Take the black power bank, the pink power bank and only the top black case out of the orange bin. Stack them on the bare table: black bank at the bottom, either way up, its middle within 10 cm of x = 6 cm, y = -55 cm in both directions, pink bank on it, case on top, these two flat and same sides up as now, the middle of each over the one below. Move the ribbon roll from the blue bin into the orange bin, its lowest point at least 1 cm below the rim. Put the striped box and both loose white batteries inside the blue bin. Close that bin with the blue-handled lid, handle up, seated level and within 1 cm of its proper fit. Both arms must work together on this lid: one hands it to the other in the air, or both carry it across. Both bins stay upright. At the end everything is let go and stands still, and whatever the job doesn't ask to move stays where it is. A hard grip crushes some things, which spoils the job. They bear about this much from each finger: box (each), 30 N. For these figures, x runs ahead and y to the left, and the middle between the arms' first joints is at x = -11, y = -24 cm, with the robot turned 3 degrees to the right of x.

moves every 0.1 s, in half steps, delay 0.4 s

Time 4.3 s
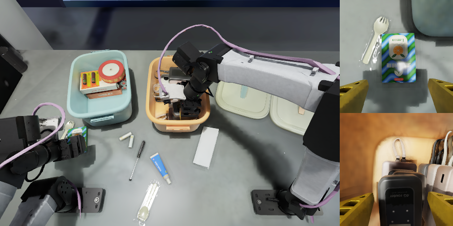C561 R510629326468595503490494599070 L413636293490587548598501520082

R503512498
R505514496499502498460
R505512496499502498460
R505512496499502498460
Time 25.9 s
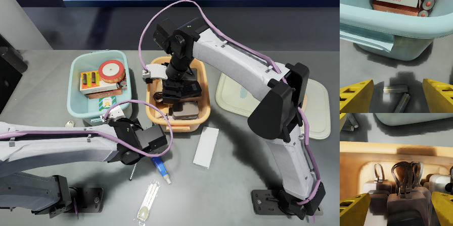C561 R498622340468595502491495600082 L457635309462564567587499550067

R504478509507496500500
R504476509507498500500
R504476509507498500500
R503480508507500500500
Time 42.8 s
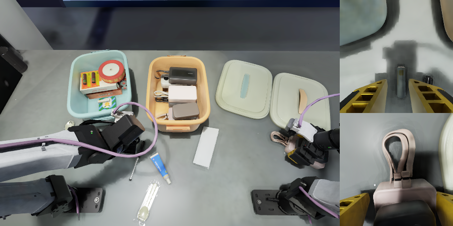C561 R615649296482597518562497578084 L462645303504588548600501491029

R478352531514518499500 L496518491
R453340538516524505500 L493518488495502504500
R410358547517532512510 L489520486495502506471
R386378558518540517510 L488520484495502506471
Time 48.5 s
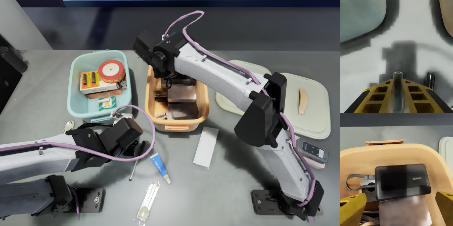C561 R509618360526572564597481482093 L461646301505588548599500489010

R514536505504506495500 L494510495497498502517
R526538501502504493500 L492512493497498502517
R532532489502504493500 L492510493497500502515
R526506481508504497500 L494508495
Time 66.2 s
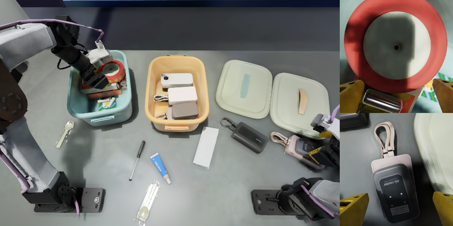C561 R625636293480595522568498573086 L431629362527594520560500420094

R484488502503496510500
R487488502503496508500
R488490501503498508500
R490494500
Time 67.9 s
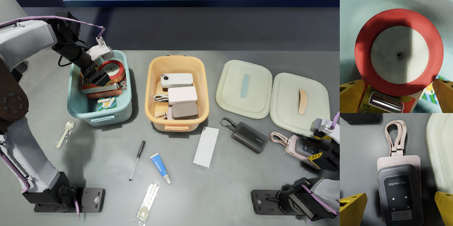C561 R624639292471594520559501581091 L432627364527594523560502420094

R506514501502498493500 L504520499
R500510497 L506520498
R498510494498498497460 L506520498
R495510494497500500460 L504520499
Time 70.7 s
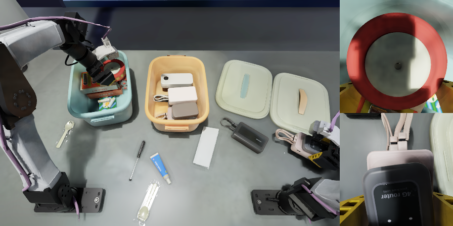C561 R624640291472594519556500583072 L435629367527594521561501420094

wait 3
R494484505 L500500500500500500494
R486470508 L500500500500500500494
R444458519 L500500500500500500484
R403456528 L498500501500500500485
R361468535496508508490 L500500500500500500485
R337488530492516513490
R333508528488524514490
R342514533488528511490
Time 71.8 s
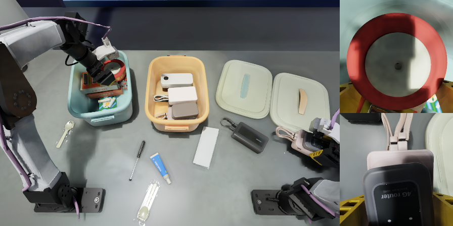C561 R621635293476595521554495584072 L436629367527594521560501420094

R371522542492532506490
R396528551497536502490
R440534547500534497490
R474540542502532496490
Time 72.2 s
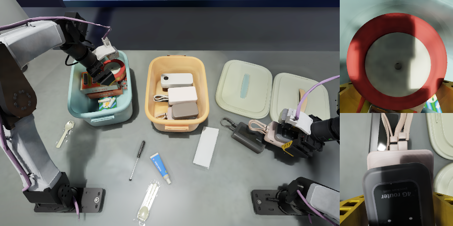C561 R594631298472594519548497588072 L436629367527594521560501420094

R500530537505526494490 L491486494
R510520533507518492490 L484472489
R507520530508512494490 L480446483
R508528527508508494490 L476418478
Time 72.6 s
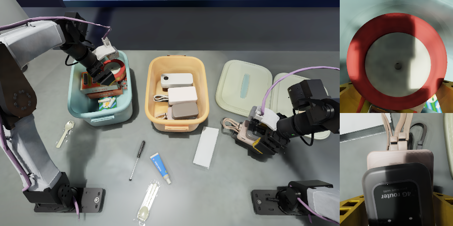C561 R575634300469594515553504585072 L436629367527594521560501420094

R507536522508506494490 L473394478
R507538522508504494490 L472374486511498504490
R505528524508504494490 L470380490515498506490
R505518526508504494490 L470394490515496506490
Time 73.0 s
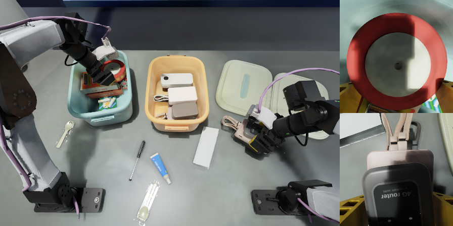C561 R575636302470594517559504581072 L436629365528594518560497420094

R506512525508504494490 L470422493512496506490
R507512522508504494490 L469444498512496506490
R507510520508504494490 L469454506512496506490
R507510520508504494490 L470454510515496506490
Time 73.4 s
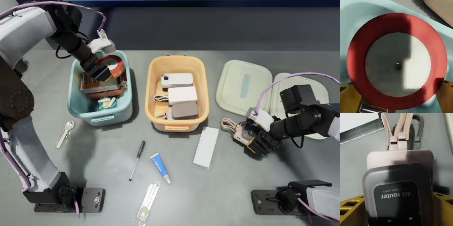C561 R575640302471594516560505580072 L437619362530594515559495419094

R506510518505502494490 L471454512518496507490
R507508512504502495490 L471454514518496507490
R505508506 L474458512518496507490
R506508501 L480468510512498506490
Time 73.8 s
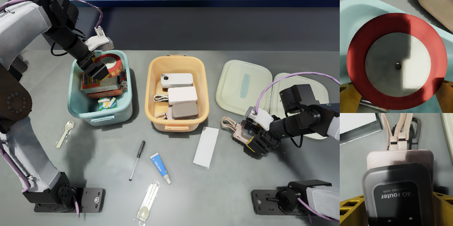C561 R575640303471594518560504580072 L436615360530594514559493419094

R506506498 L488486507506500505490
R504506495 L495502506
R502506493 L497510502
R502506493 L498512501
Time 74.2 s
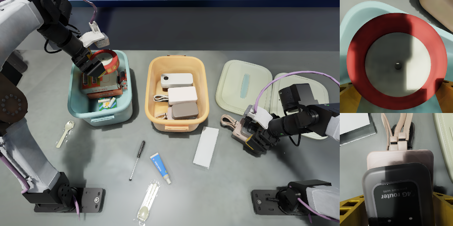C561 R575641305472594521561500580072 L434610360529594519560497420094

R502506493 L500510500
R502506493 L500510500
R502506493 L500510500
R502506493 L501510502
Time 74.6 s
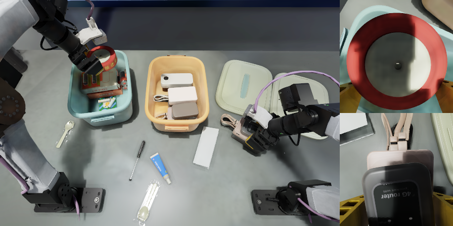C561 R576641306473594522561499579072 L433608361528594522560501420094

R502506493 L501510502
R501506492 L501510502
R501506492 L500510500
R500504497 L516502498
R500506500498500501490 L531494494
R500506500498500501514 L569488488
R500506500500500500512 L607484482
R500506500500500500511 L640484477499496498490
L651482474502492499490
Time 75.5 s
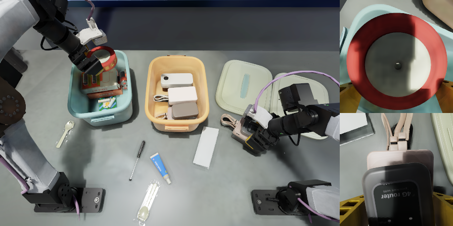C561 R576641306473594522561499579072 L433608361527594521560501420094

R498492501 L649482475503486498490
R497492500 L646482478503484498490
R501478494 L646484481503482498490
R504460492 L646486485503482498490
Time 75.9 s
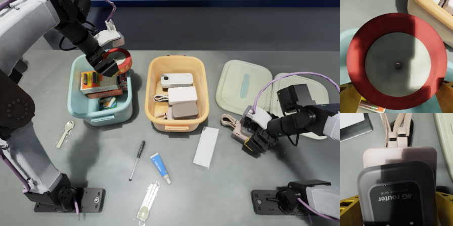C561 R576642306474594521561499579083 L450609358528594518556500417094

R512434489 L647506489503482498490
R518412487 L644522489502482499490
R524382495 L630552490502482499490
R526362495497494502500 L618570494503482498490
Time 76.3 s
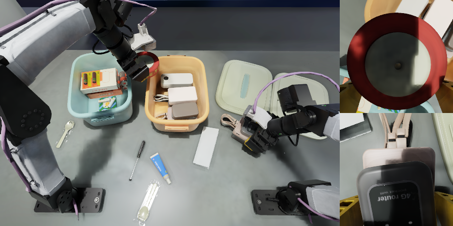C561 R576642306474594522561499579083 L475607353528594518556500417094

R516384535501518512461 L580578503504484499490
R503418568507544522461 L550582510506484498490
R491468584512570529477 L524564515506486498490
R487486600521588532500 L510540517508488497490
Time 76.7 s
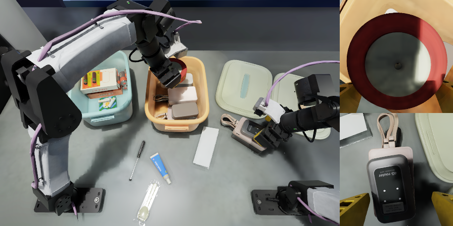C561 R580628307475593526564496577083 L499613349527595518558499418094

R489482616538600527500 L512512519509492496490
R496484621544608522500 L510500517508494494490
R505478629550614517500 L508504514506494495490
R512470639557620512500 L504514509503494498490
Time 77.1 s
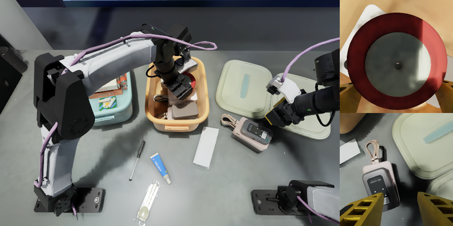C561 R583617314475591532575497566045 L506626347525595517560499420094

R519488651556618505500 L504520505
R527502655557616500500 L504522505
R535536646549586498500 L505518506
R536550638544558502500 L505512506
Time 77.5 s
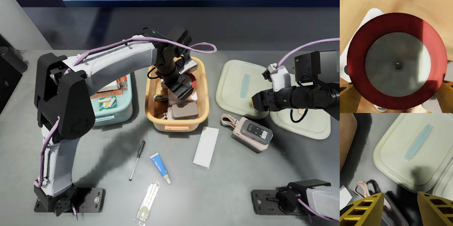C561 R578618330490582556598498520044 L507628349526594520561500421094

R535554609538532504500 L505506506
R529552588532520503500 L504504505
R517526565528512501500 L504504505
R510510547523508500500 L502504503
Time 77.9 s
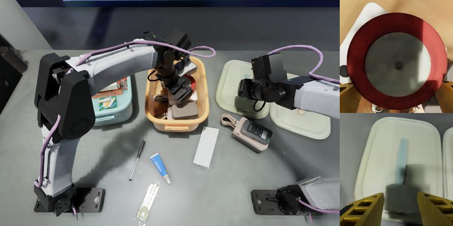C561 R578630348521574564597494476044 L507631349526594520562500421094

R508492534520506500500 L501504504
R511486524514506499500 L500504503
R513488518512506499500
R514494512508506497500
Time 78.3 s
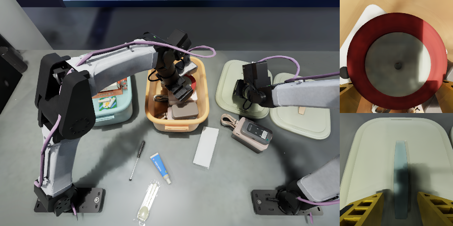C561 R581642358526569567594497467044 L508631349527594521562500422093

R513494510508504497500
R512496509505504496500
R510498507503504498500
R506498505
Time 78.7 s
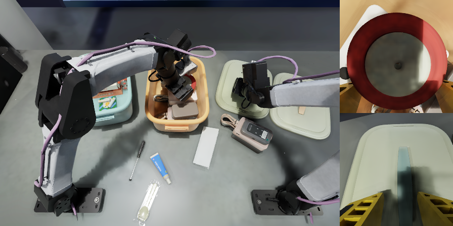C561 R581641360525566570594500466044 L508631350527594522563500423093

R502498503
R500496503
R500496503
hold
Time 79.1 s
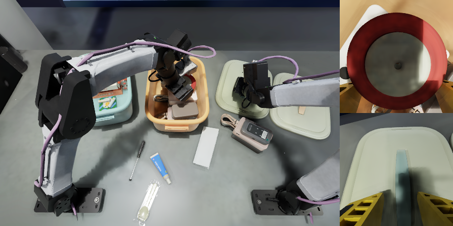C561 R582641361527565571594500465044 L508631350527594522563500423093

hold
R502518499 L500500500500502500514
R503538498
R505550496
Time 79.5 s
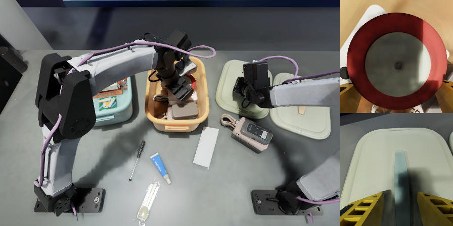C561 R583641361528564571593499464044 L508631350527594522563500423093

R504554492
R502532496
R499516498
R500516493 L494494495
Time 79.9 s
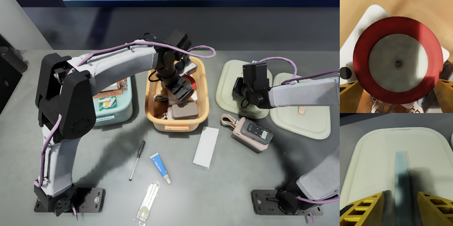C561 R583642362528564572593500464044 L508631350527594522563500423094

R500516490 L487490490
R500516487 L484472489
R500516487 L487448492
R500516487494498499460 L472402493510510490500
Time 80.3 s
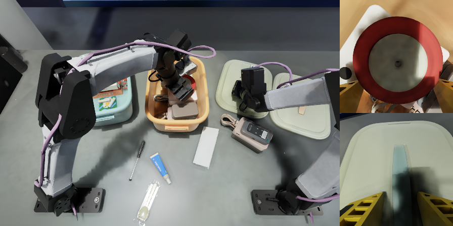C561 R584647362528563573593501463044 L508631350527594522563500423094

R499516488494498499460 L454366495517518482500
R497516490493498500475 L420338490526536465460
R496516491493498500476 L399332486531552452460
R496516491493498500476 L389348479532566443468
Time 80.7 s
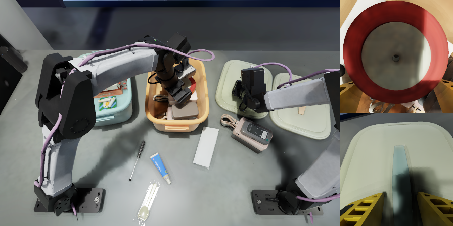C561 R584647363528562573593501463044 L506634348525595519563499422094

R496516491493498500490 L396358481533574435489
R496516491493498500490 L416380475527574440494
R497514490493498500490 L431396465524570445500
R500514490494498499490 L461418454514558459500
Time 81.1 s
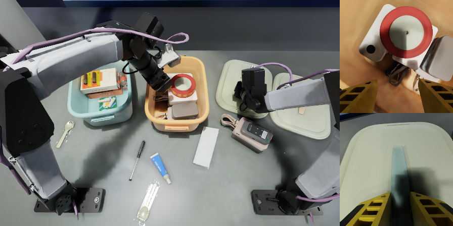C561 R584647362529562573593501463025 L490615347539589523553499415053

R500512493 L484424452512544466500
R498490491 L507436460509532476500
R498468491 L512454466504522482500
R500450490 L511462474502514486500
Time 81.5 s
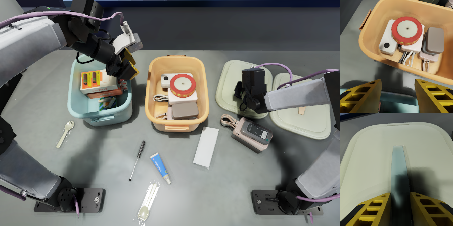C561 R584647362529562573593501463025 L471602349565574519530499405045

R501434492 L508464481502508489500
R501436502 L506468485502506489500
R501438512507502500490 L506468488500504490500
R502442519512502499490 L504472489501504492500
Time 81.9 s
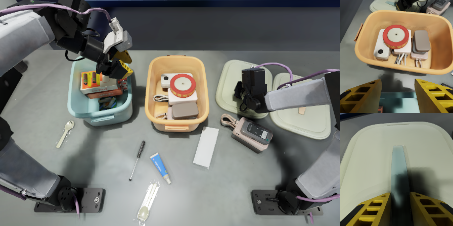C561 R584647362529562573593501463025 L469597345572568512517500401045

R502440523514502499490 L504478492502502493500
R502438526516502498490 L502486493
R502438526516502498490 L501490494
R501442524517502500490 L499494496
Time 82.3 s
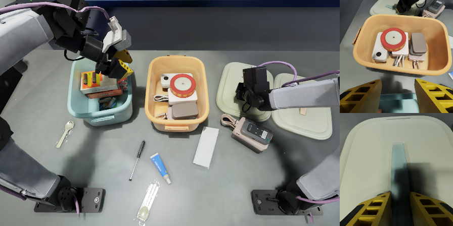C561 R584646358527569568593498465025 L470595344575566510514500401045

R502446529519502498490
R498450531520502500490 L499506498
R498456531520502500490 L498508501
R501466524518504501490 L498508501
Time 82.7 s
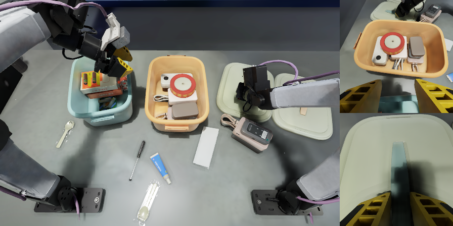C561 R584645357527570566594497465025 L471593343576564510513500401045

R503478518513504500490 L498506501
R501488512508502501490 L498506501
R500494507 L498504501
R500498503
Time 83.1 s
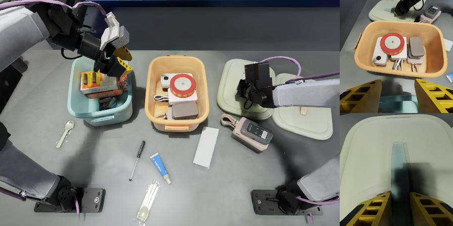C561 R584642359527568568594497465025 L471592343577563510513501401045

hold
hold
hold
hold
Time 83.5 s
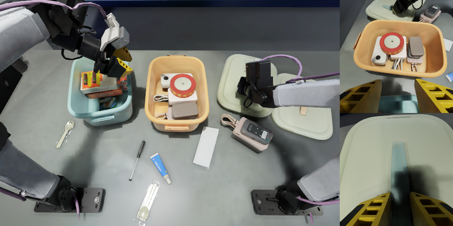C561 R584639361528564571593499464025 L470593343576564510513500401045

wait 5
R499488498
R499472498
R493432498498488501490
R489396498498476501490
R464366495497450500490
R444358489494430499490
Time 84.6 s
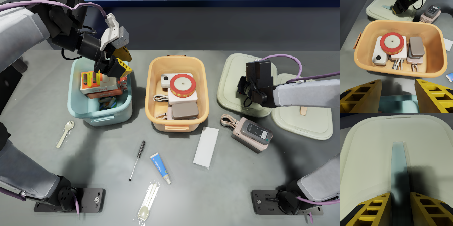C561 R584638361528564572593499464025 L470593343577564510513500401045

R406384478489408496490
R374412469482394493490
R347456460478384491490
R331482455478378491490
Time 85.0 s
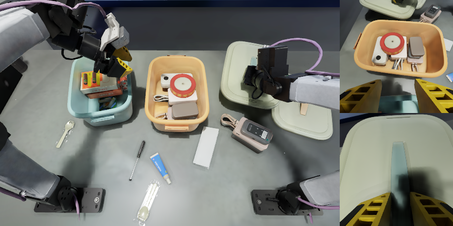C561 R582620362519561577597502475025 L470593343577564510513500401045

R319504449482374493490
R316518451484374495490
R317532453484374495490
R319532449485376496490
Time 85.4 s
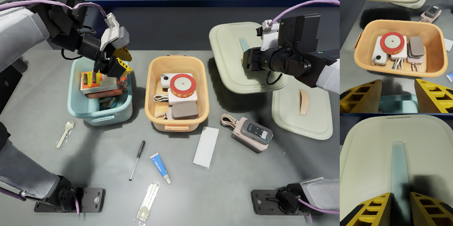C561 R568600361486561578598498519025 L470593343576564510513501401045

R317528443488376497490
R319522436489378498490
R324524432487386500490
R336530428484394499490
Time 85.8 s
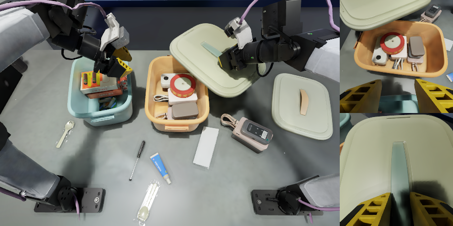C561 R542598357450566557572496569025 L470593343576564510513501401045

R359540426482412499490
R380546427478428497490
R424552432475452496490
R454552442474470499490
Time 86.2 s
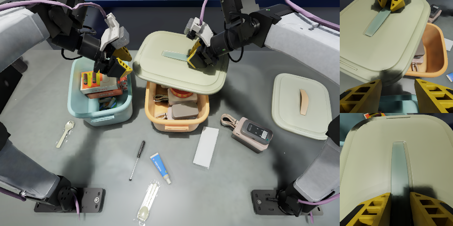C561 R517598356432568528532492595025 L470593343576564510513501401045

R484546449474482499490
R492536463476488501490
R496534468477490502490
R494532469477490502490
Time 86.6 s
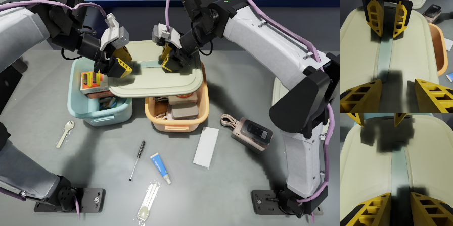C561 R494600351428570504495489599025 L470593343576564510513501401045

R494532469477490502490
R494530469478490504490
R495530474480490503490
R494526479484492502490
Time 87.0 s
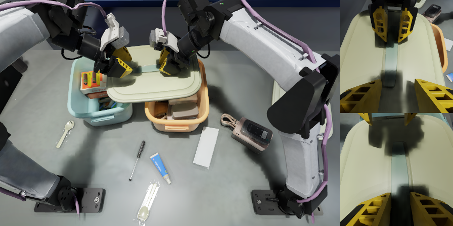C561 R493601349429570501492491599025 L470593343576564510513501401045

R496518485488496501490
R497502492494498502490
R499492496
R499490498
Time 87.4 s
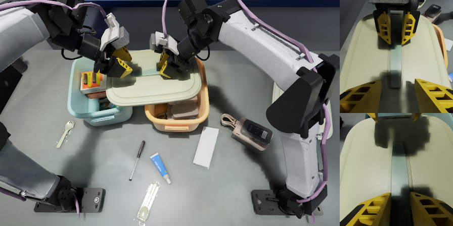C561 R493604347429570495490497599025 L470593343576564510513501401045

R500490503
R500492503
R500492503
R500492503
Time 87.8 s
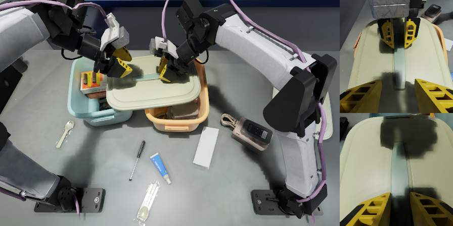C561 R492606345429569490488502599025 L470593343576564510513501401045

R500492503
R500492503
R500492503
R500492503
R501494502
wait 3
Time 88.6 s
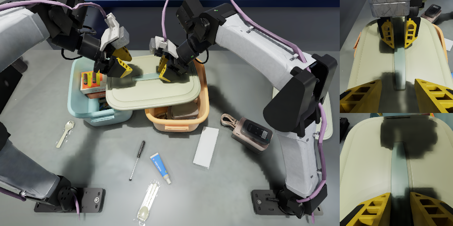C561 R492606345428569490488501599025 L470593343576564510513501401045

L513516500
L526530501
L540550500497498500500
L552558499
L550552503
L542544509
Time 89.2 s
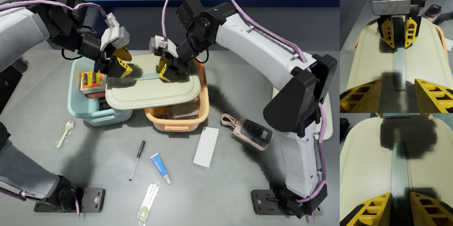C561 R492605345428569491488501599025 L470594343576564511513501401045

L531534514
L522532513
L517524510
L512520506
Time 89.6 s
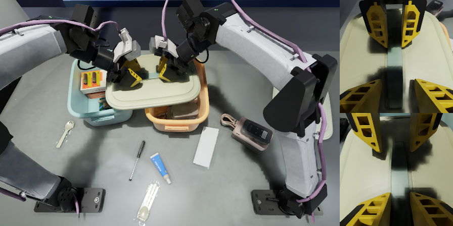C561 R492605345428569491488501599025 L477603342576564508513498401045

L510518503
L507518500
L509518498
R499496498 L506516498
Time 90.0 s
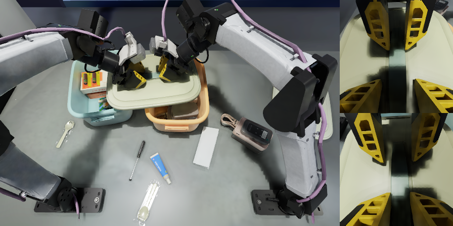C561 R492606345429570491488500599025 L479605343577563511514501401045

R497492500 L503514498496500501460
R497492500 L500512497496500501460
R497490500 L499508498497500502476
R496490498 L497508500497500502477
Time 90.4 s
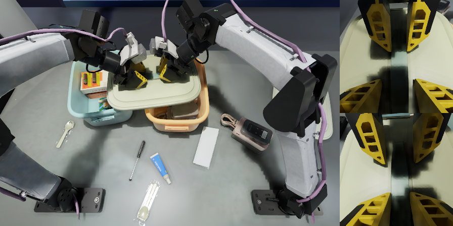C561 R493606345429570491488501599025 L480606344577563512514501401045

R496490498 L497508500497500502477
R494490499 L497508500497500502477
R494490499 L497506500
R494490499 L497506500
